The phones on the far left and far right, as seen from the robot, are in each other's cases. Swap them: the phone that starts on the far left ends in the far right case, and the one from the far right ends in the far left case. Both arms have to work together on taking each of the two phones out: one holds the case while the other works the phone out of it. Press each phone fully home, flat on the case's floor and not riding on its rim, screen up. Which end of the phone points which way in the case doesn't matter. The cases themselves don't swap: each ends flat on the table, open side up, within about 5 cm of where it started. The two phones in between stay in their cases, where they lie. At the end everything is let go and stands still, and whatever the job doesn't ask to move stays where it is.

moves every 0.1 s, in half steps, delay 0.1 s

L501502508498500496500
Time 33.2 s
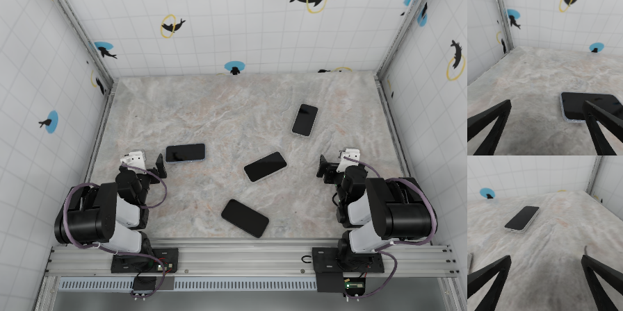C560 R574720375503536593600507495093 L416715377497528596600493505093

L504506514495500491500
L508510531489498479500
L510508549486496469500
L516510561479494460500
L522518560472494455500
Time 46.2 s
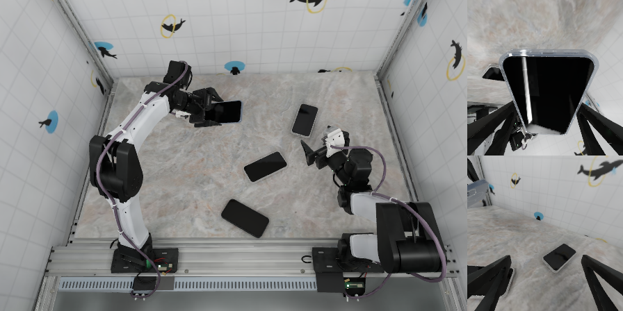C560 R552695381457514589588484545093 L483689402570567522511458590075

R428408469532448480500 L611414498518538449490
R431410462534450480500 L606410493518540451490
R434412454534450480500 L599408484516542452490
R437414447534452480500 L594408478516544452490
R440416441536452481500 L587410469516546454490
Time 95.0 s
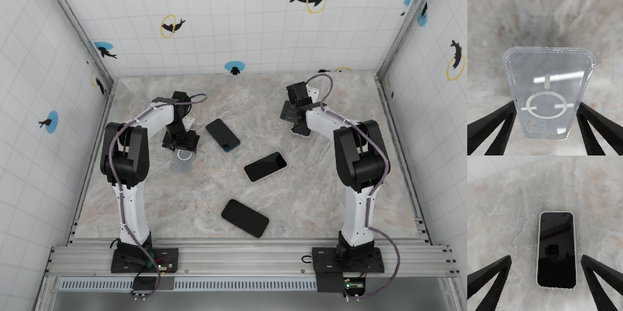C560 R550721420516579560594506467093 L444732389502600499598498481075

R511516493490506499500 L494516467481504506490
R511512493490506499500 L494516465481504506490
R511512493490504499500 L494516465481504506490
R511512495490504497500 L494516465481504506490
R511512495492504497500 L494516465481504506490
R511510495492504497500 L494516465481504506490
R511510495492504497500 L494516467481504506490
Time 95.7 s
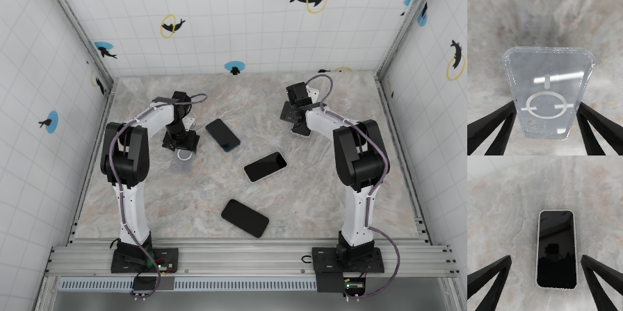C560 R550721420516579559594506466093 L444732389502600498598498481075

R511510495492504497500 L494514467483504506490
R511510495492504497500 L492512467485502506490
R511510495492504497500 L492512467484502504490
R509510495492504497500 L492512467486500504490
R507506495494504499500 L492512467486500504490
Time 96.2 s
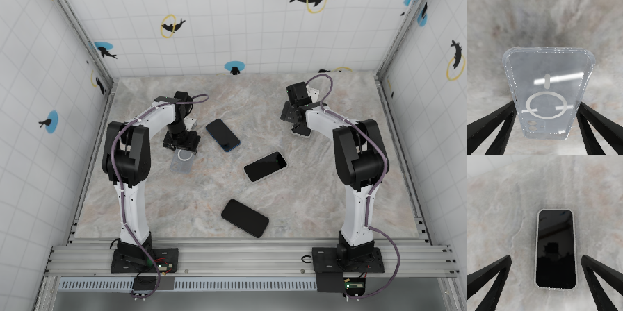C560 R550722420516580558594505466093 L444733389500600497598499479075

R505504495 L492512467484500504490
R505502495 L492512467484500504490
R504500498 L492512469486500504490
R504500498 L492512467486500504490
L492512467486500504490
L492512467486500504490
L492512467484500504490
L492512467484500504490
L492510469486500504490
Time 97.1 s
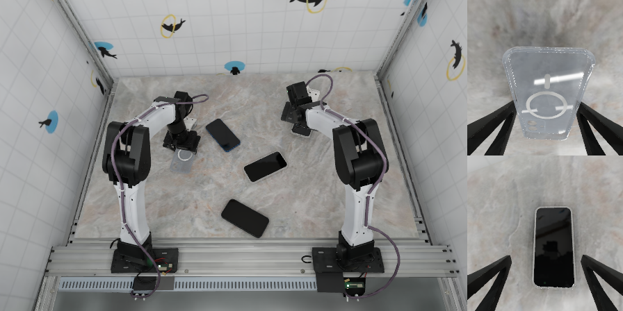C560 R551723419517581556594504465093 L444733389500600497598499479075

L492512469486500504490
L492510469486500504490
L492512469486500504490
L492510469486500504490
L492510469486500504519
L492510469486500504519
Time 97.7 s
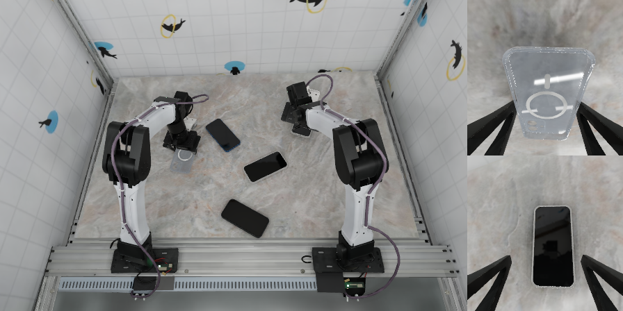C560 R551723419517582555593504464093 L444733389500600497598499479075

L492510469486500504517
L496502480492500503500
L497496490
L497496492
R502504500 L500482498502500500500
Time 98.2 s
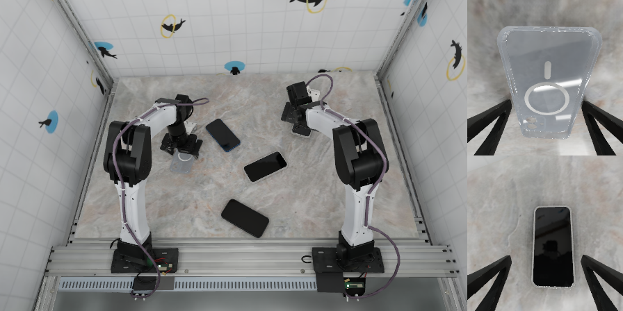C560 R551723419517581555593504464093 L444735386499600492598499479092

R502510500498500498500 L500468502508500499500
R504520498496500499500 L501438510516500496500
R504528498494500499500 L504416518524500495500
R503532496494500497500 L505398524529500492500
R501524496 L505412524527500493500
R501524496496500499500 L504420520526500495500
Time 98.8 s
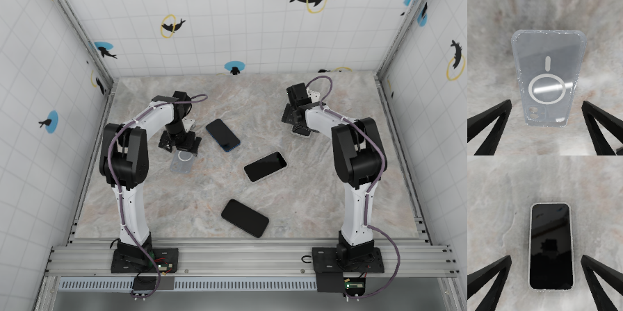C560 R552726419519582553593503464093 L444728386500600496598499478092

R501524496494500499500 L504432518524500495500
R501528494494500499500 L504432518524498495500
R503528494494500499500 L504430518523498493500
R501524494 L504434518521498493500
R501518496 L504444516520500496500
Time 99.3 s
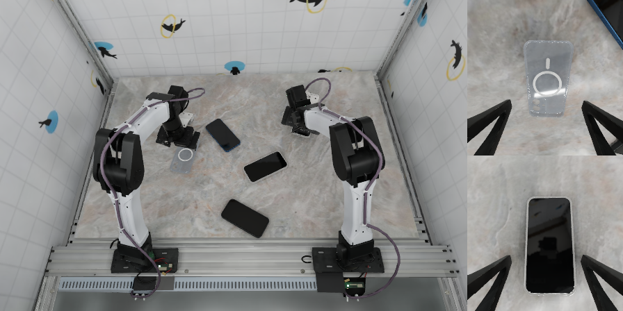C560 R552729418519584551593501463093 L444721387501600503598499478092

R501522494496500499500 L504450516518500496500
R503526494494500499500 L504452516518498496500
R503530494494502499500 L504450516518498496500
R503528494 L504450516518500496500
R501522494 L504450516518500496500
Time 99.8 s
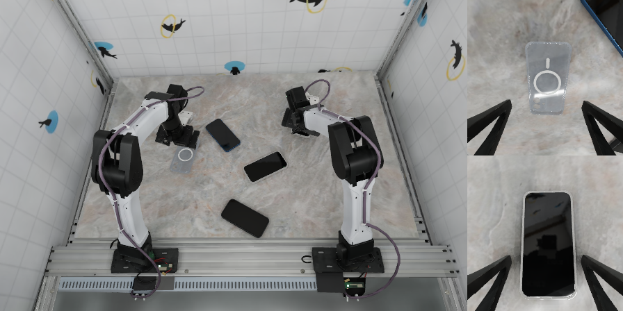C560 R553732418520585550593500463093 L444720387502600504598499478092

R501516496 L504452518518498496500
R501514496 L504454518518498496500
R501512496 L506454517518500496500
R501514496 L506454517518500496500
R501514496 L504454518518498496500
R501512496 L506454517518498496500
R501514496 L506454517518500496500
R501514496 L504454518518498496500
R501514496 L506454517518498496500
R501514496 L506454517518500496500
R501514496 L506454517518498496500
R501512496 L506454517518498496500
R501510496 L506454517518498496500
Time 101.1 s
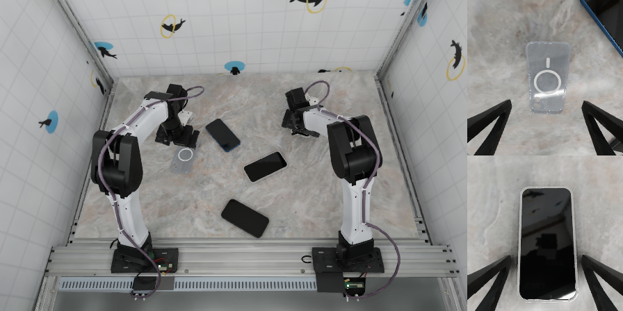C560 R553733417520585549593499463093 L444720387502600504598499478092

R500508496 L506454517518500496500
R500508496 L506454517518500496500
R500506498 L504460516516498496500
R500506498 L504470516512498497500
R500508496 L504474514512498497500
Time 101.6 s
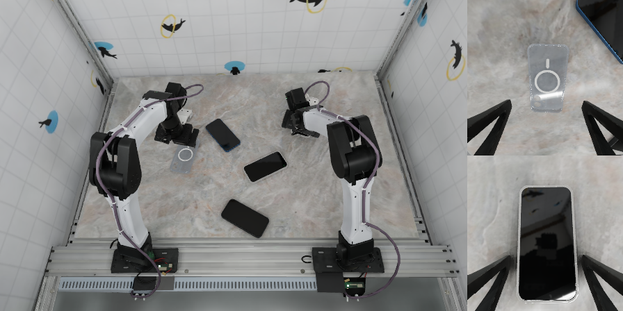C560 R553733417521585548593499462093 L444717387502600507598500478092

R500508496 L504474514512500497500
R500506498 L504474514512500497500
R500506498 L504474514512498497500
R500506496 L504474514512498497500
R500506496 L504474514512498497500
R500506496 L504474514512500497500
R500506498 L504474514512500497500
R500506498 L504476514512500497500
R500506498 L504480514510498497500
R500506498 L504482514510498497500
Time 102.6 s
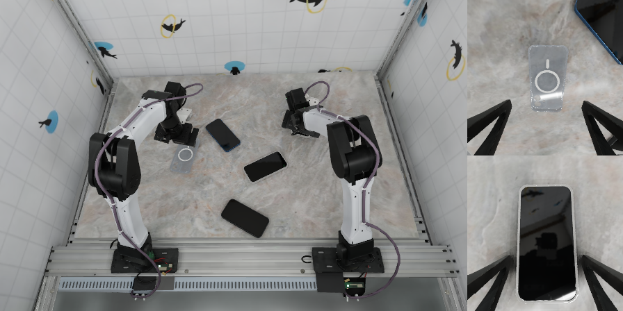C560 R553733417521585548593499462093 L444716388502600508598499478092

R500506498 L504482514510498497500
R500504498 L504482514510500497500
R500504498 L504482514510500497500
R500504498 L504482514510500497500
L504482514510498497500
L504482514508498497500
L504484514508498497500
L504486514508500497500
L504486514508500497500
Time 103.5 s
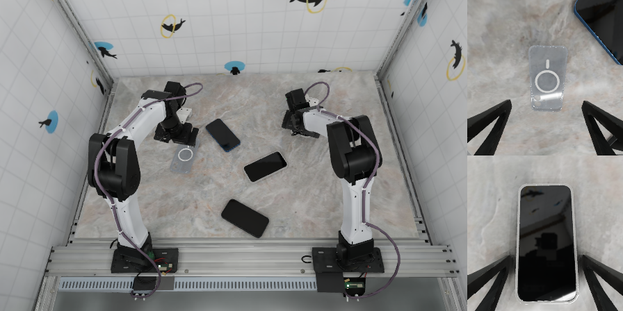C560 R553734417521585549593499462093 L444716388502600509598499478092

L503486512508500497500
L503486512508498497500
L504486514508498497500
L504486514508498497500
R500502498496498499460 L503486512508500497500
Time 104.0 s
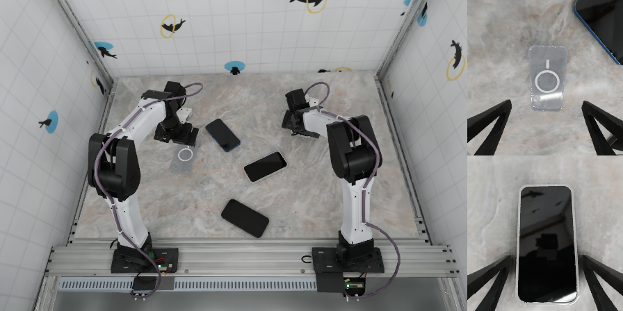C560 R553734417520585549593499462093 L444716388502600509598499478092

R500502498498498498460 L504486514508500497500
R500502496496498499460 L503486512508500497500
R500502496496498500460 L503486512508498497500
R500502496496498500460 L503486512508498497500
R498488500500498500490 L503486512508498497500
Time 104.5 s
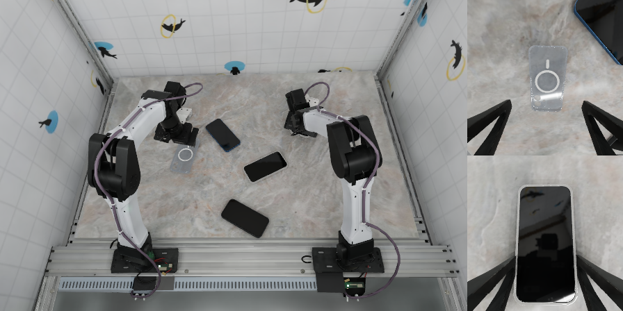C560 R553734417521585549593499462074 L444716388502600509598499478092

R496472502504498501490 L503486512508500497500
R495438509510498503490 L503486512508500497500
R494404515519498506490 L503488512508500497500
R494384517523498507490 L503490512506500497500
R492364519527498509490 L503492510
R493374521527498509490 L503492510
R492396519523498507490 L503492512
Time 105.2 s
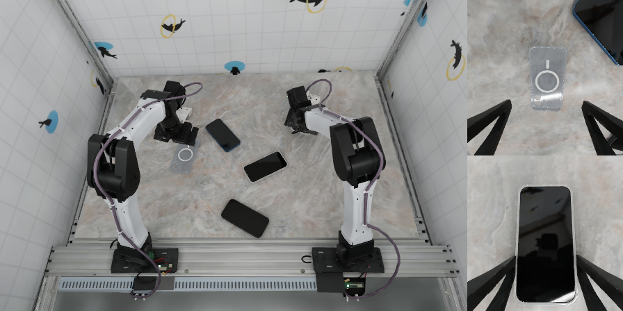C560 R553728418520583552593502462075 L444715388503600509598499478092

R494422513517498506490 L503492512506498497500
R496434513515498504490 L503492512506498497500
R496434513515498504490 L503492512506500497500
R496434513515498504490 L503492512
R496434513515498504490 L503492512506500497500
R496434513515498504490 L503492512
R495438511513498504490 L503492512
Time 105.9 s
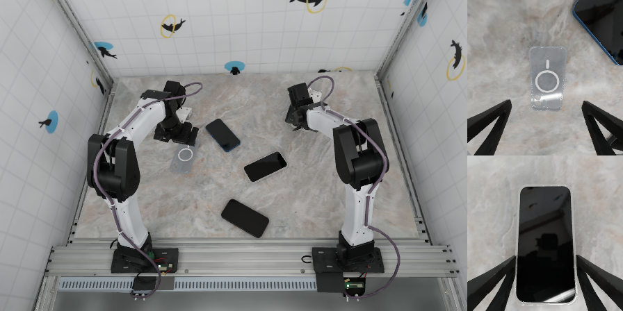C560 R553723418519581555593504462075 L444715388503600509598499478092

R495448511511498505490 L503492512
R495470509506500503490 L503492512
R497486506 L503492510
R497490506 L503492508
R495488509 L503494508
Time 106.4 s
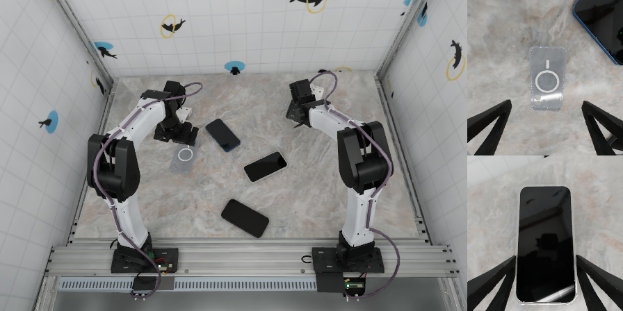C560 R553718419518579558592506462075 L444715388503600510598499478092

R495488509 L501494508
R495488509 L501496508
R495488509 L501496506
R495488509 L503496506
R495488509 L503496506
R495488509 L501496506
R495488509 L501496506
R495488509 L501496506
R495488509 L501496506
R495488509 L501496506
R497494504 L503496506
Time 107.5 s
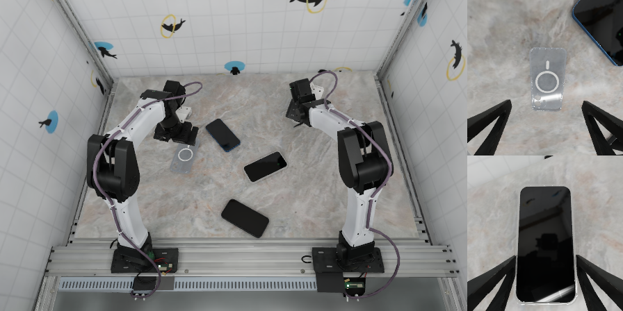C560 R552717419518579559592507463075 L444714388503599510598499478092

L503496506
L503496506
L501496506
R492496503502496504490 L501496506
R485492506505492505490 L501496506
R467480514512484513490 L505494507504500498500
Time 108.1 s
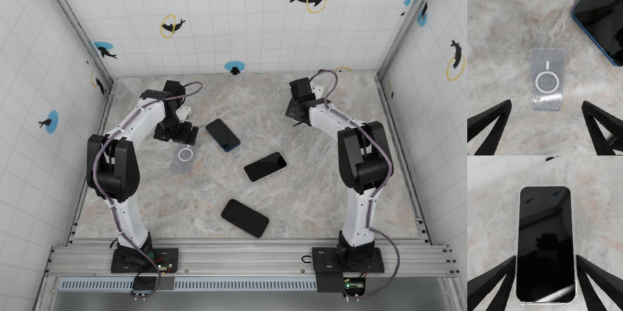C560 R552716420517579559593508463075 L444714388503599510598499478092

R454468520520476518490 L509492511505502495500
R437450528529468523490 L523482519513506488500
R429440529533462524490 L535472526518510482500
R421434526537456524490 L554458532527518470500
R418430522539454523490 L567450534530522466500
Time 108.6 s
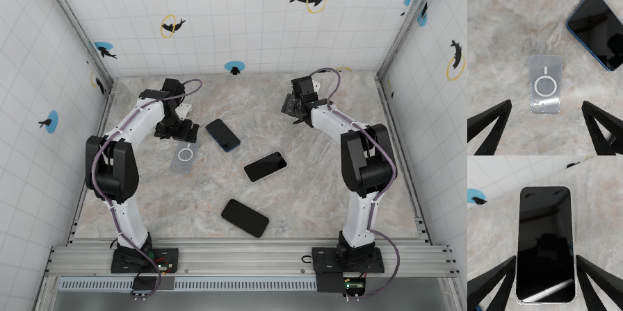C560 R544710422500574567595522476075 L446712391507598516597497477092

R417424516541452523490 L575446533532528462500
R417416514543452521490 L580448528532532462500
R418410508545450521490 L580448524532534464500
R420404504549450518490 L579444520534534464500
R421400494551450518490 L579434518536536465500
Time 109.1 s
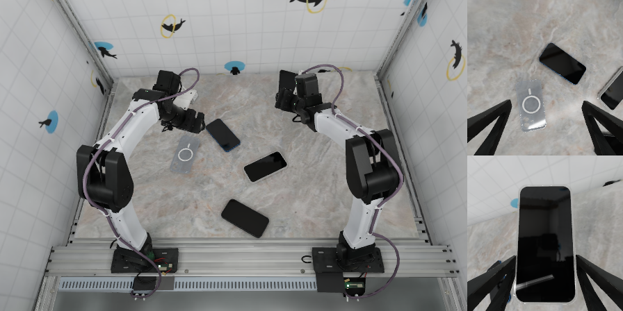C560 R534699424474560576593536503075 L456700397529589534591485462092

R422398488552450516490 L579428516538538465500
R423394479554448515490 L576422513540538467500
R424390473556448513490 L575422507540540467500
R425390465556448511490 L571420501540540469500
R428390457558450511490 L570414497542540469500
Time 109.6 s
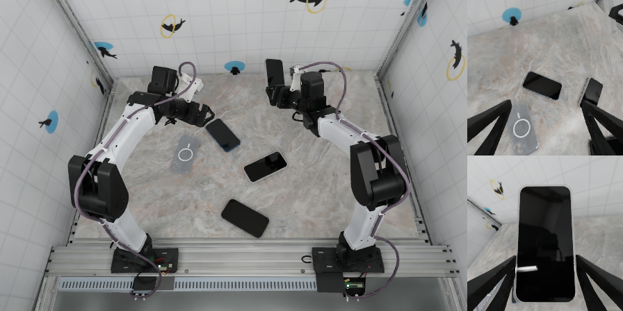C560 R524686422451539578585541533075 L467685400551573545579481442092

R431390448560450509490 L567412490543540471500
R434394440562450508490 L565410486545542472500
R439396433561450506490 L562408480547542474500
R442398427563450506490 L557408475547542474500
R447402418563452504490 L554408467547542476500
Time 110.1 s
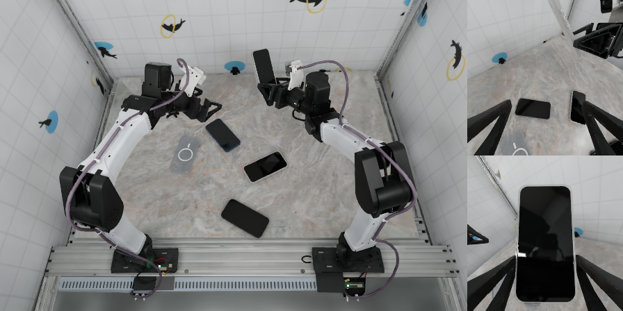C560 R515671415431517571572533561075 L476669398570552549564487424092

R451406413565452502490 L552408463548542478500
R456412407565454502490 L549408458550542478500
R460418402566454500490 L544410452550544480500
R465428398564456500490 L539414445550542482500
R467434395564456498490 L537416441550542482500
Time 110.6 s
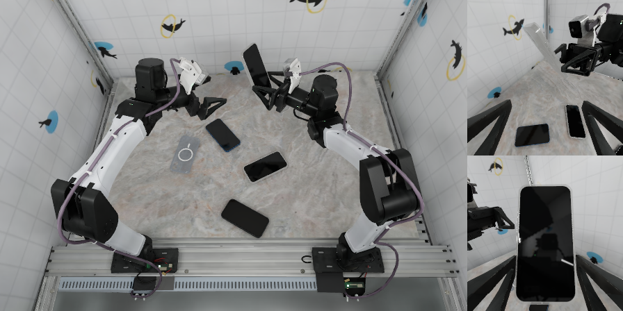C560 R510657403416497554554514583075 L482652392584531545546502411092

R473442393564458498490 L534420435550542484500
R476450390564460496490 L530424432553542485500
R480460390564462496490 L525430428553542485500
R484468389564464496490 L523434425553540487500
R488476389562466494490 L518438421551540488500
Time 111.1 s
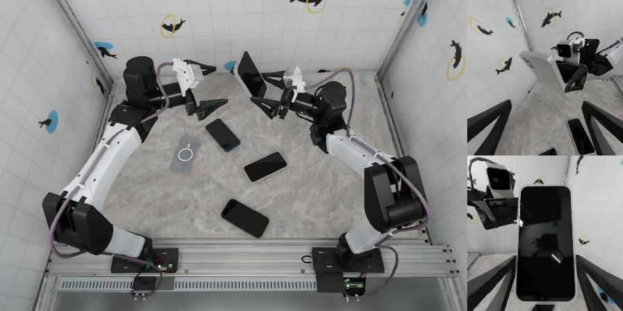C560 R506647387406484531533485593075 L486637381594511532528526408092

R490484390562466494490 L516440419553540489500
R495490392560468493490 L512448416551538492500
R497498398558470493490 L510456418549536492500
R497508424542478495490 L508476438538528495500
R498516434538480495490 L505484447534526496500
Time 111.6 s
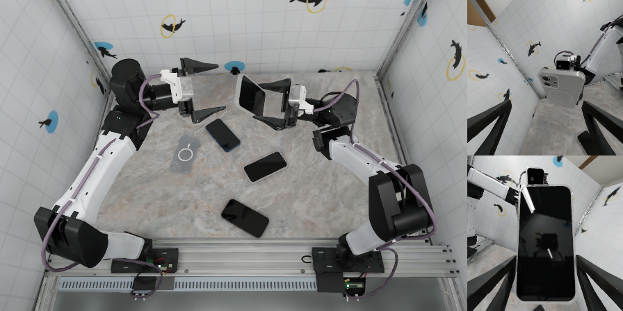C560 R506641369402481506515453587075 L488624367599498515513552416092

R499522444532484494490 L504492453530524496500
R500524448528486495490 L504494455526522497500
R499522456522488495490 L503496461522518497500
R500520464518490498490 L504498465520516500500
R498524470514492498490 L504504471516514500500
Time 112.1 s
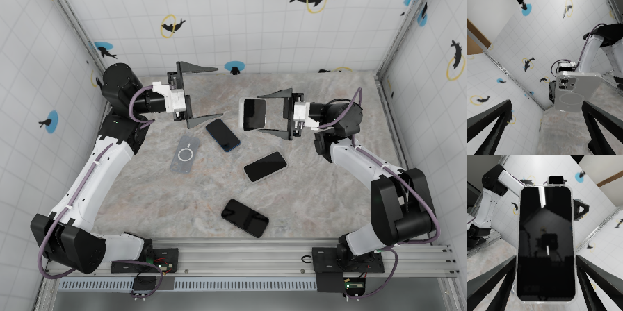C560 R507641360402484492505435576075 L487619359600494503507566425092

R497526476510494497490 L505508477512512501500
R497526478508494497490 L504510481510512501500
R498524480506494497490 L504512483510510501500
R497526488 L505514489506508501500
R497526490500498500490 L505516491504508501500
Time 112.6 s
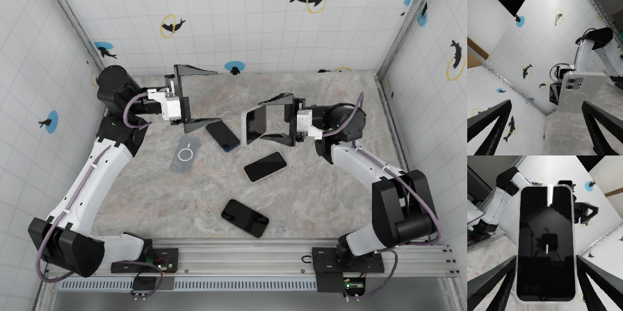C560 R508641355402487486500427568075 L487617355600493497503572431092

R497526490498498500490 L505516493504508501500
R495524495 L505518495502506502500
R494522499494500501490 L506518497
R494522503490500499490 L506518499
R495522505488502499490 L506520501
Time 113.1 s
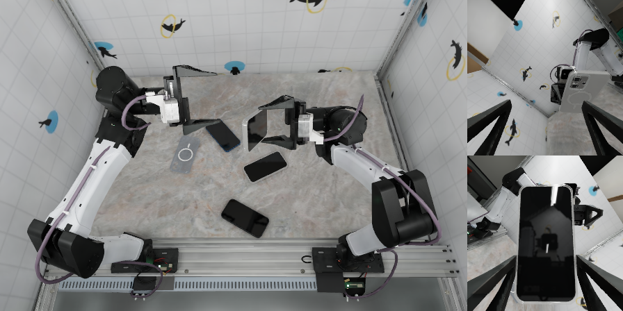C560 R508642353402488483498424565075 L487616353600493495502574433092

R495520505488502499490 L506520503
R495520507488502501490 L506520503
R493522509488502501490 L506520503
R493524511486502500490 L506520503
R491526511484502500490 L506520503
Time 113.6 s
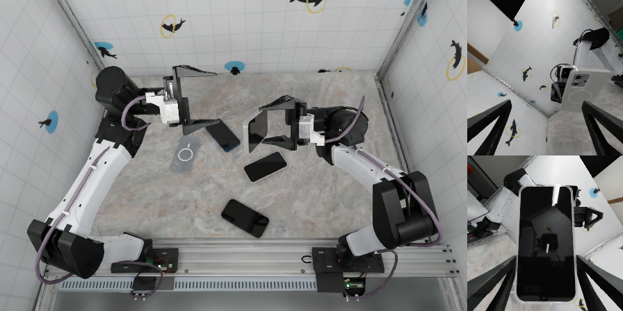C560 R508641352402488482498422563075 L487616353600493495502575433092

R492526513484502500490 L504518503
R491526511484502500490 L504512503
R494526513484502500490 L503510506
R492526513484502500490 L503510506
R492526513484502500490 L503510506
R492526513484502500490 L503510506
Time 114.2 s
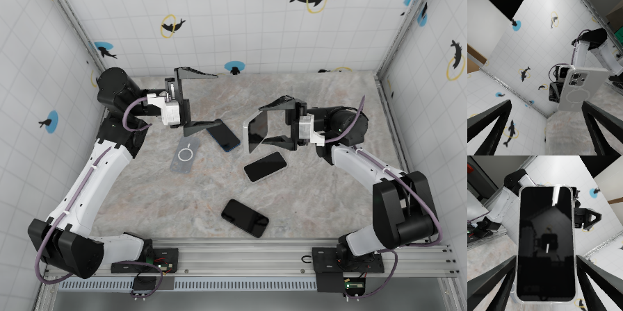C560 R508641352402488482498422563075 L487617353600494494501574433092

R492526513484502500490 L503510506
R492526513484502500490 L503510506
R494522513486502500490 L503510506
R496516515488504501490 L503510506
R496510515490504501490 L503508506
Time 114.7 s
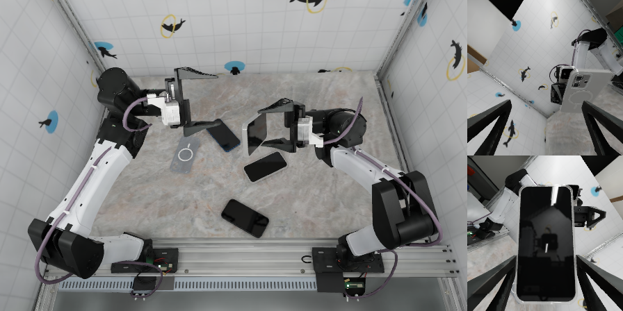C560 R508643351402489482497424565075 L487617353600494494501574433092

R496508515490504501490 L503506506
R496506515492504503490 L503506506
R496506517492504503490 L503506506
R498506516492504503490 L503506506
R498506516492504501490 L503506506
R496506517490504501490 L503506506
R496506517490504501490 L503506506
R498506516492504501490 L503504506
R498506516492504501490 L502504504
R498506516492504501490 L500502504
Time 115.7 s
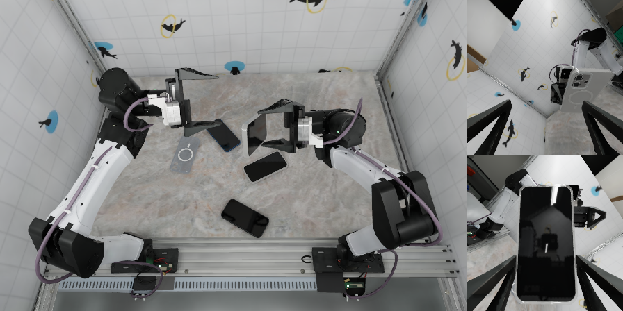C560 R508643351402489482497424565075 L488618353600494494500574433092

R498506516492504501490 L500502504
R498506516492504503490 L500502504
R498506514492504503490 L500502504
R498506512492504501490 L500502504
R499504508494502501490
R499502508
R499502506
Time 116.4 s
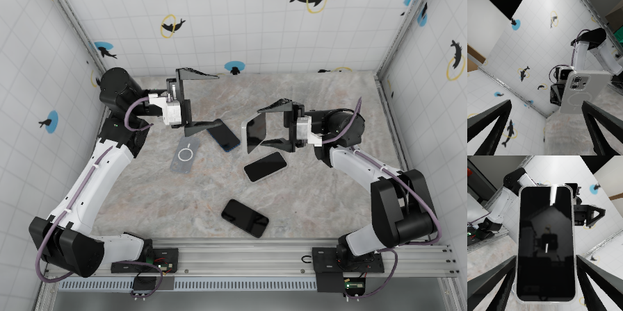C560 R508644352402488483498425566075 L488618353600494493500574433092

R499502506
R499502506
R499502506
R499502506 L506498499
R499502506 L510498499
R499502506 L520496498
R499502506 L524494499498498498500
R499504506 L525492503496494499500
R499504504 L519490508496492499500
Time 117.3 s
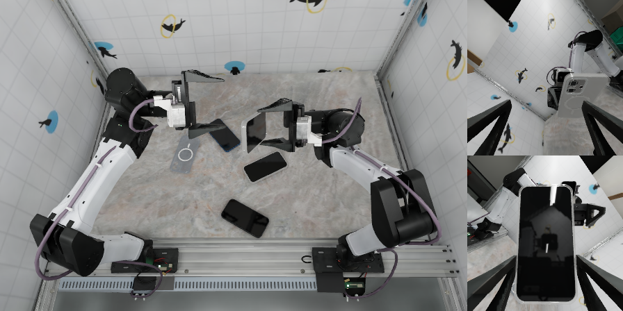C560 R507644353402487483498425567075 L491619352599494490498574433092

L517488508498490498500
L517486508498490498500
L519484508498490498500
L513482508500490498500
L509484511500492498500
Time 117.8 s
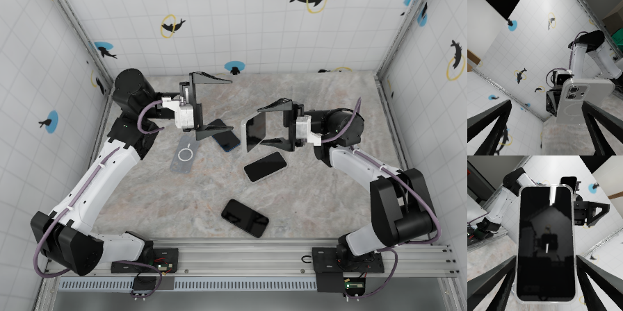C560 R507644353402487484499426567075 L494620351599494491498573432092

L505484511500492498500
L505484509500492498500
L503482506500492498500
L501482506500492498500
L500482504500494498500
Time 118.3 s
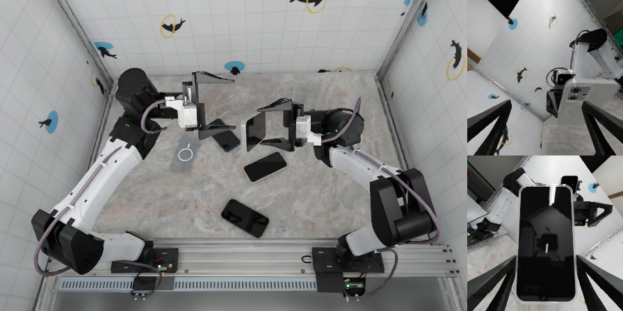C560 R507644353402487484499426567075 L495620352599494492499573431092

L500482504502494498500
L500482504502494498500
L500482504502494498500
L500482504502494498500
L500482504502494498500
L500484504
L498490502
L498496502
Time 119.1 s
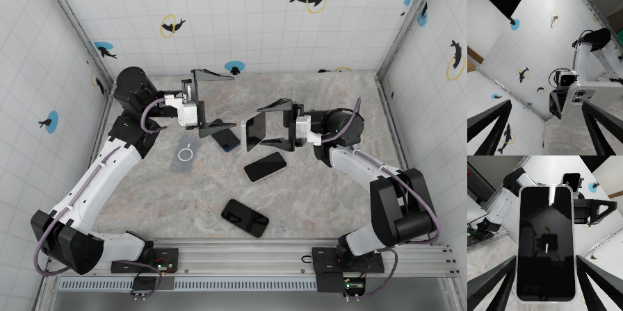C560 R507644353402487484498426568075 L495618352600493494501573432092

hold
hold
L502498500
L504498500
L510496499
L514494500
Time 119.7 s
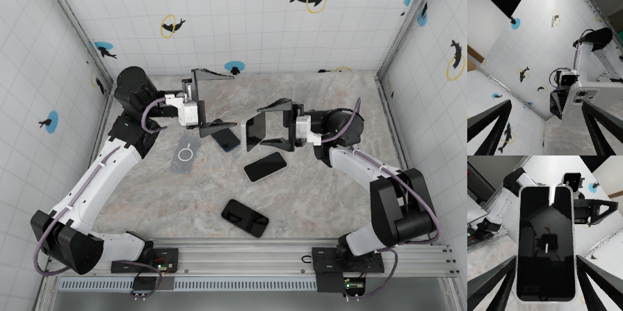C560 R507644353402487484498426568075 L496618352600493494501573432092

L520494500
L525498503
L519500504
L519500506
L519498504
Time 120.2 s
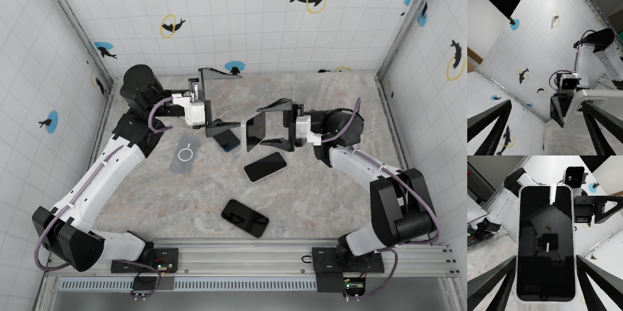C560 R507644353402487484498426568075 L499617351600493494501573432092

L520498501
L518498502
L518498500
L522496499
L520496498
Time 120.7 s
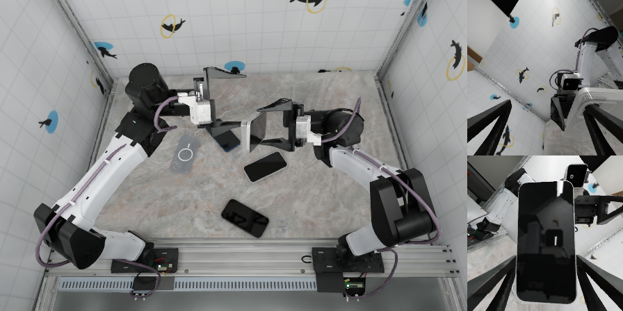C560 R507644353402487484499426568075 L502617352600494495501573432092

L518498498
L516498498
L514498496
L512498497
L512498497
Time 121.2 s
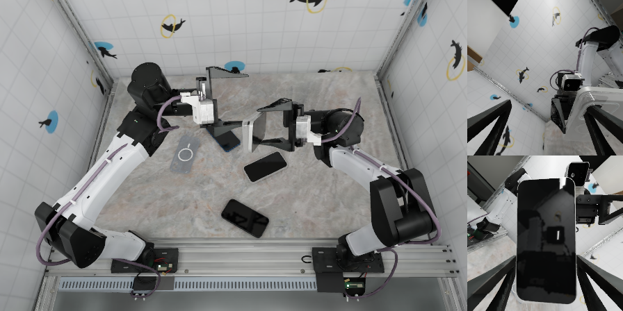C560 R507644353402487484499426568075 L503617352600494495501573432092

L512498497
L512498497
L512498497
L512498497
L510498497
L506500497
L506500497
L506500499
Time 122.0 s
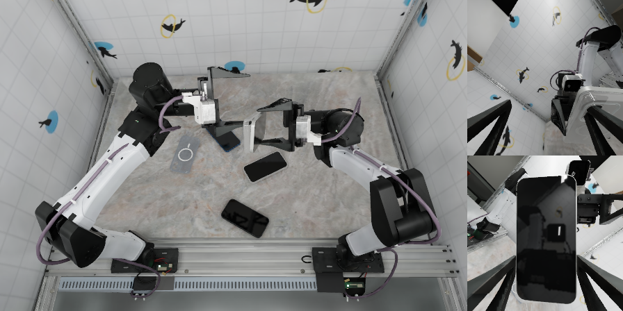C560 R507644353402487484499426568075 L504617352600493495502573432092

L504500498
L504500498
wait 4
L494500499
L486500500
L468502502
L450504502
R502502502500502500490 L444506501500500502500
R506504501502504500490 L441508497
R517514504508512499490 L458512485503500512500
R527520507516520500490 L472520485506496519500
